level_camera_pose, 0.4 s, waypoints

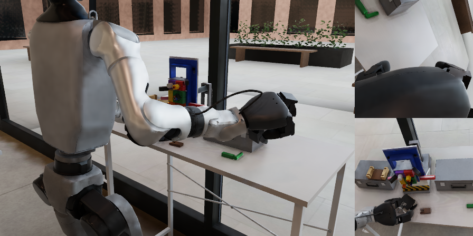R 235 231 676, 49 60 63, 70 -71 13, 75, tips -30 42 129, -32 129 127, -56 47 56. L -73 366 971, 67 70 24, 47 -15 -87, 67, tips 15 38 127, 14 116 132, 44 34 51. Camera 381, 0 30 95, 100 0 0
R559558419549560563570429513075t500500500i500500500m500500500 L482592493567570524547485413067t500500500i500500500m500500500

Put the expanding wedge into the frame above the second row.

R559558419549560563570429513081 L481592494560579516535492407073
